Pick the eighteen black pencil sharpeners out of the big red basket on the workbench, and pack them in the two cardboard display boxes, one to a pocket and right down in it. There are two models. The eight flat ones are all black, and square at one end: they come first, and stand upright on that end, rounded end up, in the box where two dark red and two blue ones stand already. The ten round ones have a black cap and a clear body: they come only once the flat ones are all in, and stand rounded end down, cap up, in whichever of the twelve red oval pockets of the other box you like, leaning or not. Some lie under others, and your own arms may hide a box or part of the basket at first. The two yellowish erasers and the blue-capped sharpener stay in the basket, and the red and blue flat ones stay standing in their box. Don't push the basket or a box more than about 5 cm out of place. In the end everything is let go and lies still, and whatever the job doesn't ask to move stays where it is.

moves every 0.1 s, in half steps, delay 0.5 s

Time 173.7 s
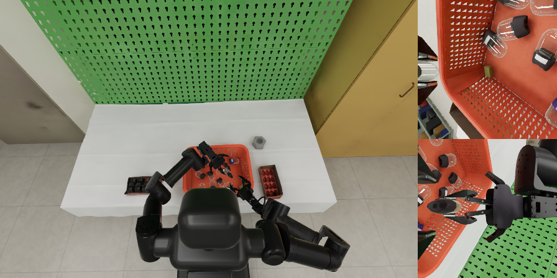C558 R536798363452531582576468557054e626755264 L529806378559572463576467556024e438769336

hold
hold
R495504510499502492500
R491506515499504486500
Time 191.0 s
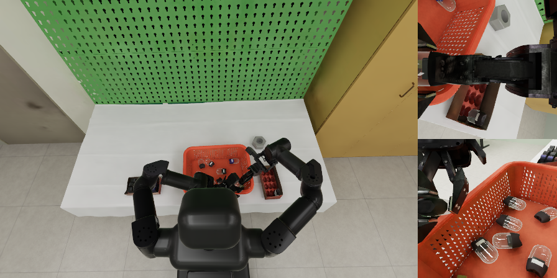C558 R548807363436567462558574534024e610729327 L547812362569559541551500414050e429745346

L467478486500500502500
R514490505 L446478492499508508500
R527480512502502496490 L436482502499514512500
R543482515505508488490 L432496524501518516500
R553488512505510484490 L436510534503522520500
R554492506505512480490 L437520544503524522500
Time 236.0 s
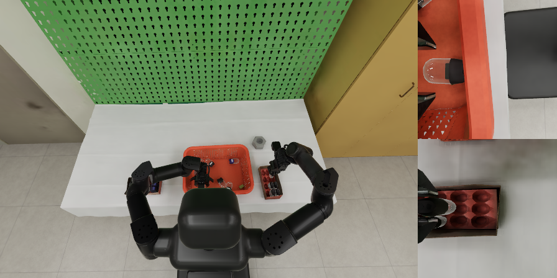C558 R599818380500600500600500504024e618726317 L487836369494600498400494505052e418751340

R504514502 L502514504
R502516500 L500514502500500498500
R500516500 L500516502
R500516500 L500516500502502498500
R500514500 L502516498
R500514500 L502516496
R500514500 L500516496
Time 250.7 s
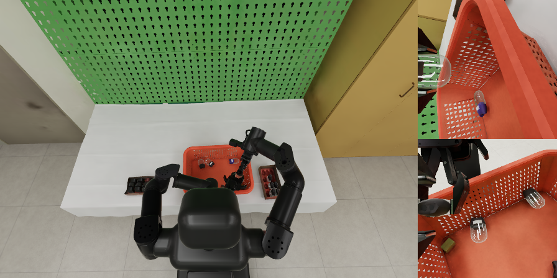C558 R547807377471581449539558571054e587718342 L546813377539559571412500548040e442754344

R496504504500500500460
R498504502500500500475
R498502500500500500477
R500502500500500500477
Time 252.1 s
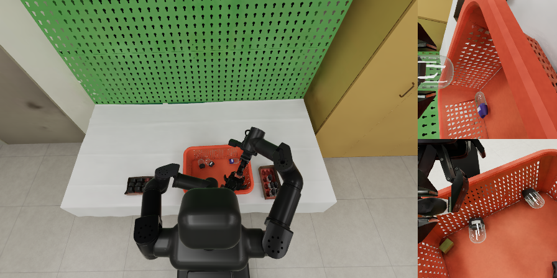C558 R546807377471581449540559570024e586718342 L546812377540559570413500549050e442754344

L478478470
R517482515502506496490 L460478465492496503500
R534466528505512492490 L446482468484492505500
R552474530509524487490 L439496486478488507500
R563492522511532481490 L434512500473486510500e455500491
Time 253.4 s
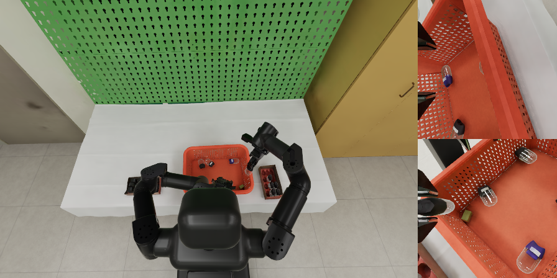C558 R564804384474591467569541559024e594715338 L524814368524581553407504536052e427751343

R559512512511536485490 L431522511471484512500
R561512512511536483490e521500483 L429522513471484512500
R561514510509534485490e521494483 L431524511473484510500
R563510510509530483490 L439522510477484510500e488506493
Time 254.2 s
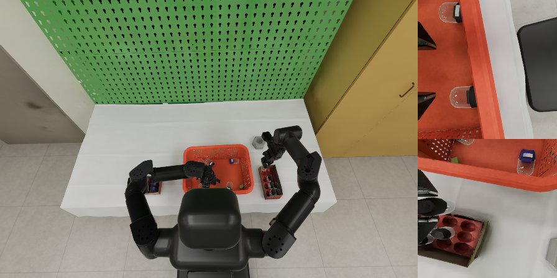C558 R588808390490599493597511522024e604718332 L497824369502599515401500514052e417748341

R510524499500504498490 L490524499496498502500
R510518499 L492520499
R508516499500504496490 L494518500496498502500
R506516498 L494516500
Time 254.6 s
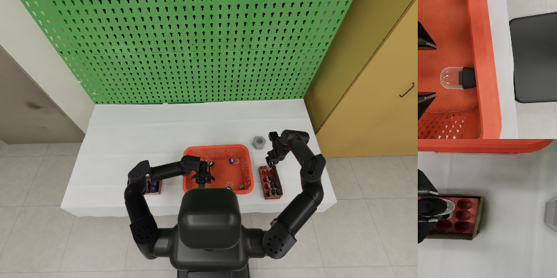C558 R596810392497600499600503509024e607719329 L490828370497600504400497508052e416749340

R506516498500504498490 L494516500
R508514501 L494516500498498500500
R506510498 L494512500
R504506498 L496506502
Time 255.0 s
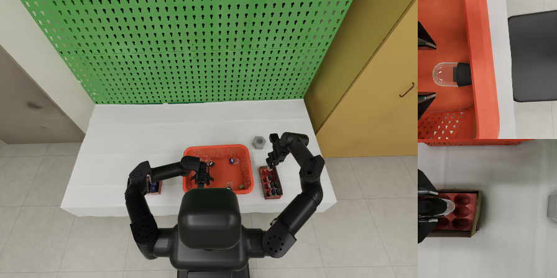C558 R598815392499600499600501506024e607721329 L488832370496600502400496507052e417750340

hold
hold
hold
hold
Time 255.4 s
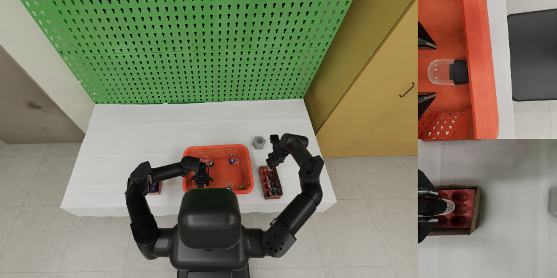C558 R599817392500600500600500504024e607722329 L487835370496600501400496506052e417751340

R502506502502502498490 L500506500
R502510506502504496490 L500512500
R498514502 L500516498498500502500
R498516500 L498516498
R500516498 L500516498
R500516498 L498516500
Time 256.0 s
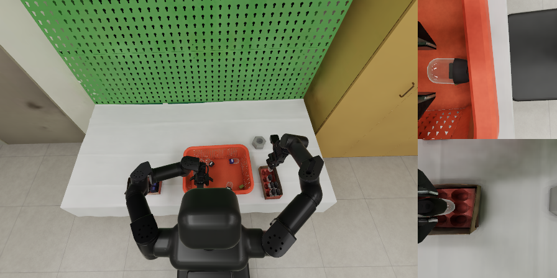C558 R599818393501600500600499504024e607722329 L487836370496600500400496506052e417751340

R500516500 L500516500500500502500
R500516500 L498516500
R500516500 L500516498
R500514500 L498516498
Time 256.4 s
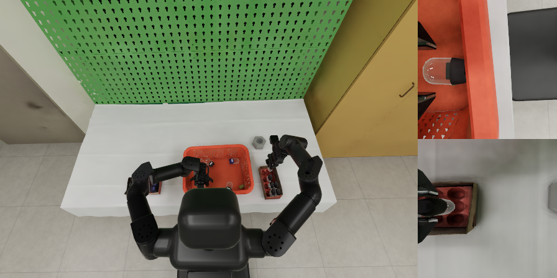C558 R599820393502600501600498502024e607724330 L487838370495600500400495506052e418752340

R500514500 L500514498
R500516500 L500514500500500502500
R500516498 L500516500
R500516498 L500516500
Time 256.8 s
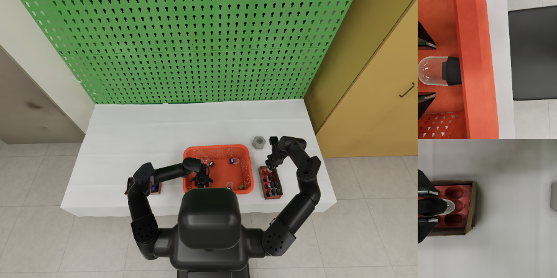C558 R599824393502600501600498502024e606725330 L487842370495600500400495506052e420753340

R500516500 L498516500
R498516500 L498516500502502502500
R500514498 L498516498
R500514498 L500516498
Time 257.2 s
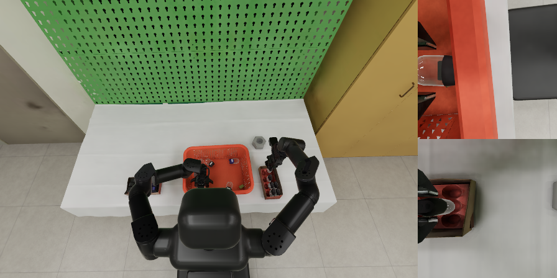C558 R599826393502600501600498502024e606727331 L487844370494600500400494506052e420754340

R500516500 L500510500
R498516500
R500516500
R500516500
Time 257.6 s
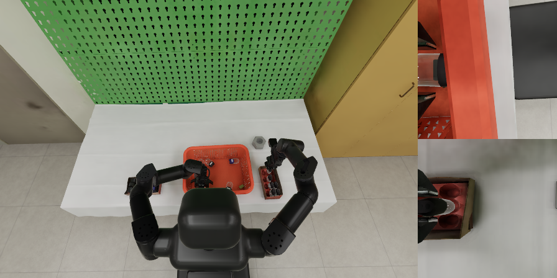C558 R599829393502600501600498502024e605728331 L486847370493600500400493507052e422756340

R500516498
R500516498
R500516498
R500514500
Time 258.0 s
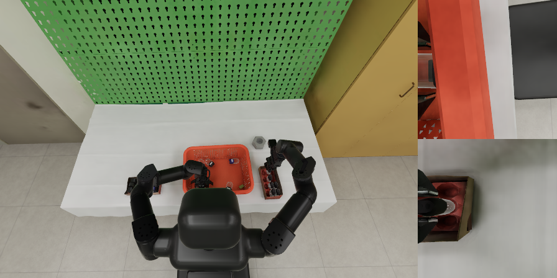C558 R599832393502600501600498502024e604730332 L486849370493600500400493507052e422756340

R500508500
hold
hold
hold
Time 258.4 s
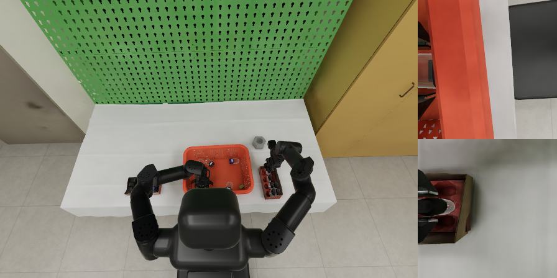C558 R599835393502600501600498502024e603731332 L486849370493600500400493507052e422756340

R500502500500500498532 L500500500500500500460
R500502500500500498532 L500500500500500500460
R498500498500500500527 L500500500500500500460
R498500500500500502510 L500498500500500500460
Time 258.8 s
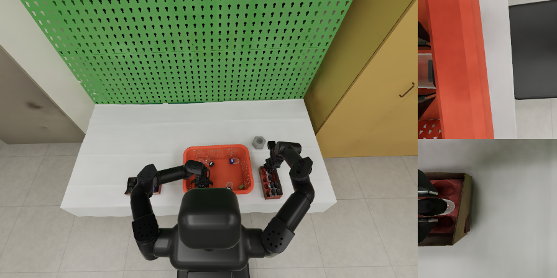C558 R599837393502600501600498502024e603732332 L486849370493600500400493507052e422756340

L500498500500500500460
L500500500500500500460
hold
hold
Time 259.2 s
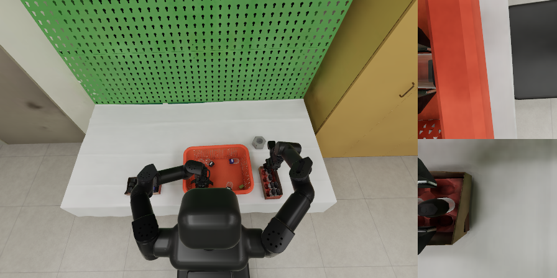C558 R600837393503600501600497502048e603732332 L486849370493600500400493507040e422756340

R498472498
R498444498
R498414506 L502464500
R496402506 L506430500498498498490
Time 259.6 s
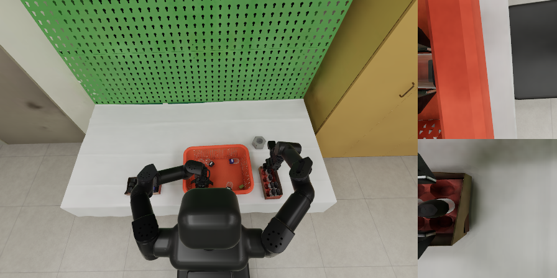C558 R599837393502600501600498502054e603732332 L486849370493600500400493507040e422756340

R480414495511500511500 L530424508499488488490
R465432482519500519500 L547440511499476480490
R460456469522502524500 L556458508496474476490
R456470469524500526500e568510408 L558470504494474474490
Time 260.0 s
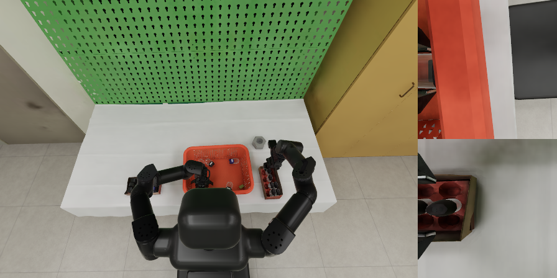C558 R600830392503600500600497502054e606729330 L486848369492600500401493507040e422756340

R456478463522500526500 L558476504496472474490
R456482463520502525500 L558478502496472474490
R454482463520500523500 L558478502494474474490
R456482463522500524500 L558478504494474476490
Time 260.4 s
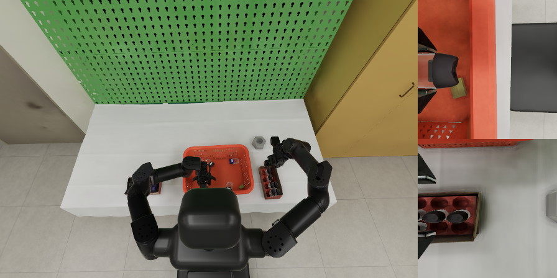C558 R595816389495600508600505502054e615722321 L493836370502600498400502495040e419753340

R457482461522500524500 L558476504496472476490
R459482461520500523500 L562476500496472474490
R457482461520500523500 L560476500494474474490
R459482461520502523500 L560476500494474474490
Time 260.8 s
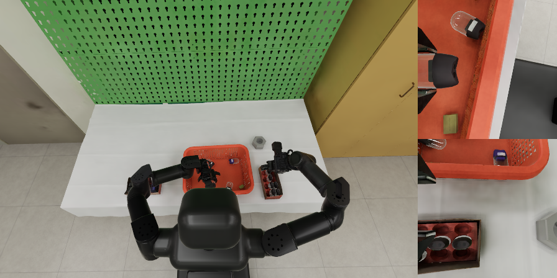C558 R586811383478595524597522503054e626724303 L505830372521598497405520475040e418756338

R459486457520502523500 L560474502494474474490
R459486459520500523500 L562476498494474474490
R457486457520500523500 L562476500496474474490e520542477
R457486459520500523500 L562476498494474474490e522544475
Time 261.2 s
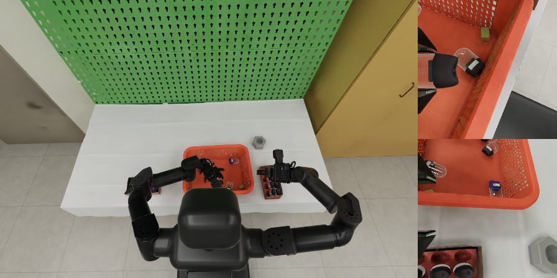C558 R577807376462584538592537508054e632725287 L516826373538592501417535456040e418760336

R454492463518500523500 L560478498494474474490
R456496471517500521500 L554478500494476476490
R465500478509500515500 L538484497495484484490
R474510494503500508500 L528490496497490488490
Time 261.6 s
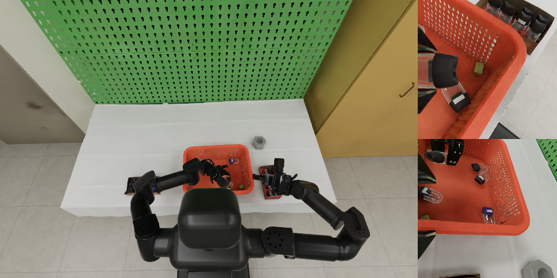C558 R569803369450570551585551515054e633726274 L528821375554584507435547440040e421766333

R479512509 L522490499499490490490
R481514511 L520492499499492492490
R485510509 L518492497499494492490
R487508509 L514492499498494494490
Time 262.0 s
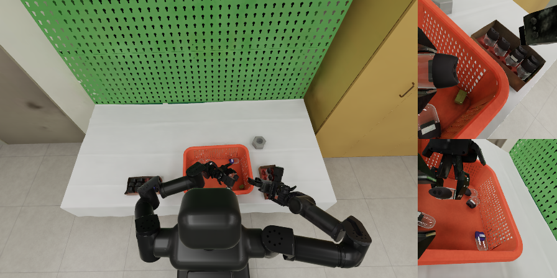C558 R560801364440554559577560523054e633727268 L539816376565574515455554428040e425773330

R489508507502500502500 L512494499498496494490
R491508507 L514492499498496494490
R489510507 L512494501498496496490
R491508507 L510496501498496496490
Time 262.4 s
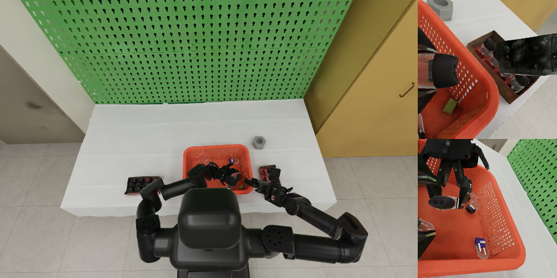C558 R556803365439551560575562523054e633728272 L543815376569570519463555425040e427776328

R496504504 L506496500
hold
hold
hold
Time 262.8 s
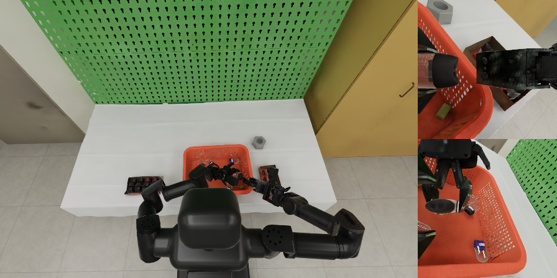C558 R554804366438550561574562524054e633729275 L545814376570568520468556424040e429777327

R495506508
R489512513
R487514513
R489512509
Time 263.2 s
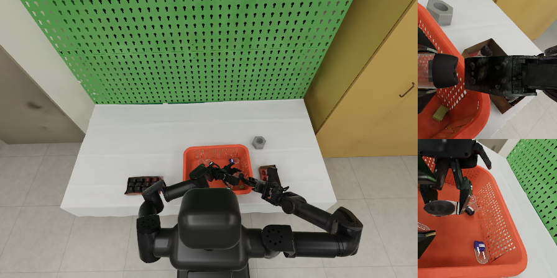C558 R553805367438550560574562524054e633729277 L546813376571567521470556423040e429778327

R491508509
R491508509
R491508509
R493510508
R496506504
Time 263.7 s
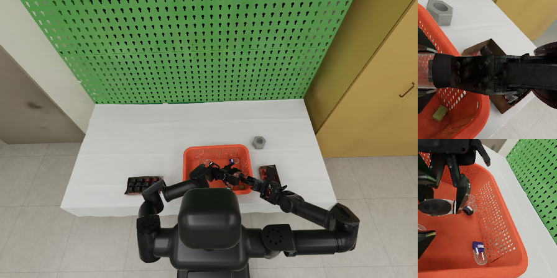C558 R551807369438550561574562524054e632730281 L546813376571567521470556423040e429778327

hold
hold
hold
R500500500500500500460
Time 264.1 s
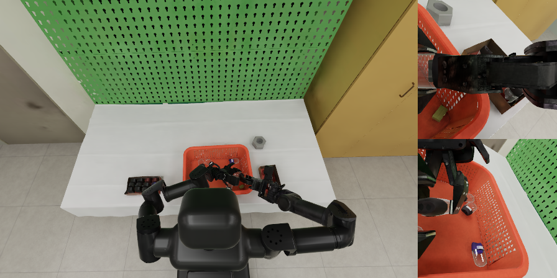C558 R549808371438550561574562524054e632731285 L546813376571567521470556423040e429778327

R500500502500500500460
R500500502500500500460
R500500500500500500475
R502500500500502500477
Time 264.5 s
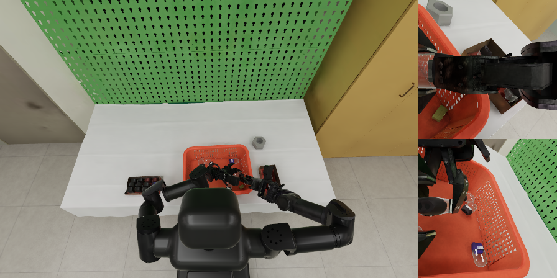C558 R549809371438550560574562524054e632731286 L546813376571567521470556423040e429778327

R502500500500502500477
R500500500500500500477
hold
hold
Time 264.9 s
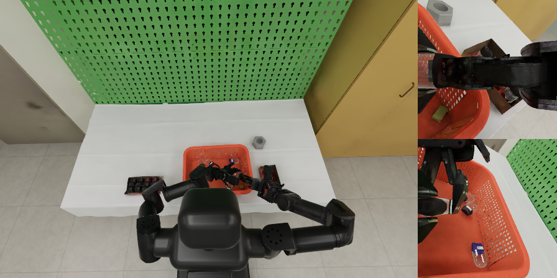C558 R548809371438550560574562524024e632731286 L546813376571567521470556423040e429778327

L500500500502500500514
L500500500502500500514
L500500500500500500512
hold
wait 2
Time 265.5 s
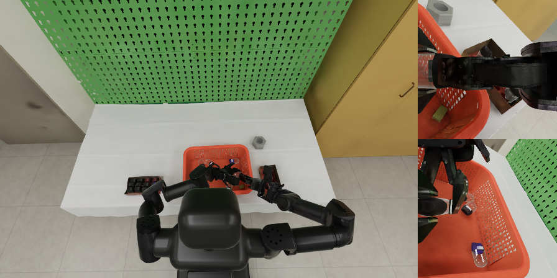C558 R548809371438550561574562524024e632731286 L546813376571567521470556423040e429778327

hold
L478486497500500502500
L456468493502502504500
R513492491498500498490 L439470506505506510500
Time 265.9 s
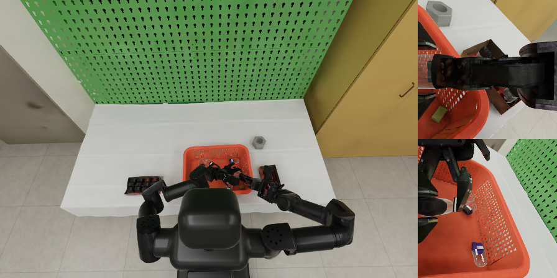C558 R549809371439550561575562524024e632731286 L546813376571567521470556423052e429777327

R525484480 L435482518509510519500
R539482481491500489490 L436502532512512527500
R545486481483500481490 L441514540514514529500
R547482491484500477490 L441522546512514531500
R543486493482498477490 L441524548512514533500
R542488495480498477490 L443522546514516533500
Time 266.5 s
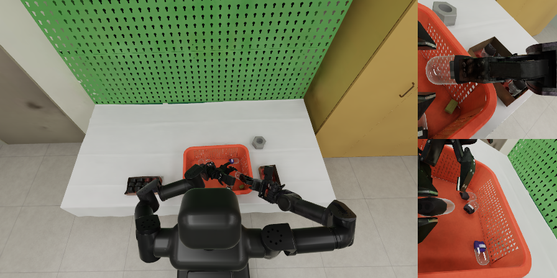C558 R550808370439552560575562523024e632730283 L537809376568571520464555425052e423774327

R546490497482500477490 L443522546514516533500
R544492497482500477490 L441522546512514533500
R544494495480498477490 L441522546512514533500
R542494497480498477490 L443522544514516531500
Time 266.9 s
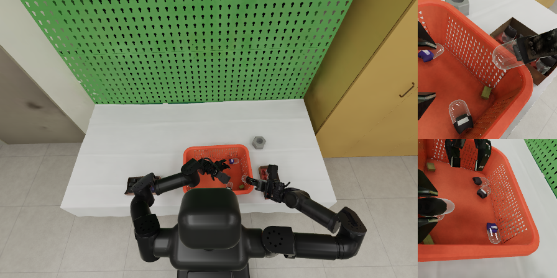C558 R559807365447567551583554516024e633728276 L525813383554582519445551434052e419767332

R544498497480498475490 L443522544512516531500
R542502495480498475490 L443522544512516533500
R542502495480498477490 L443522546512516533500
R543504493480500477490 L445522542512516533500
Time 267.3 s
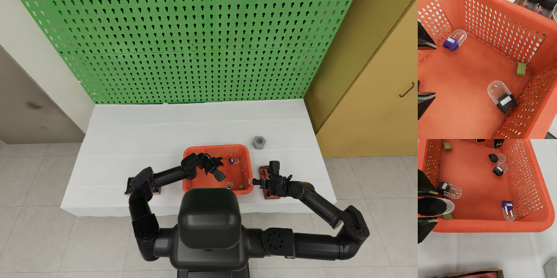C558 R569807362459583538591541508024e633726277 L514818391536591521427541445052e419759337

R545504493480500477490 L443522544512514533500
R543508491478498476490 L447524543512514531500
R539510493479498479490 L451522539510514527500
R524508496487498485490 L468516524507510518500
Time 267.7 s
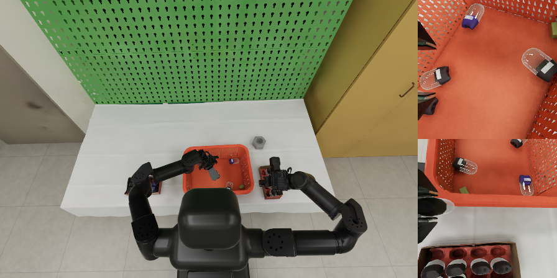C558 R578808359475594523597525504024e632725283 L502823399518595526414527458052e420754340

R512516497493500491490 L483520517505504510500
R508524499494500496490 L491526513504504506500
R506528496 L491528509
R506524496496500496490e498514506 L493524508500502504500
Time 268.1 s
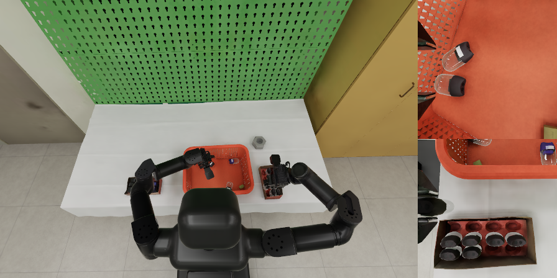C558 R587809357492599508600508502024e631724291 L491828407499595532405510469052e424750343

R506518496 L496520506
R502516496 L498518504502502502500
R502514498498500498490 L496516504
R502512500 L496516504500502502500
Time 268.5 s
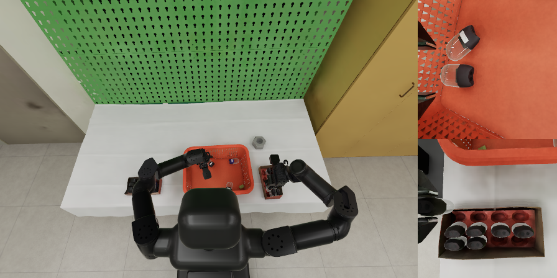C558 R590812357497600503600503503024e630724295 L487833411494593536404504473052e426750343

R502514500498500498490 L496514506500502504500
R504512498 L498512504
R502508498 L500506500
R500504498
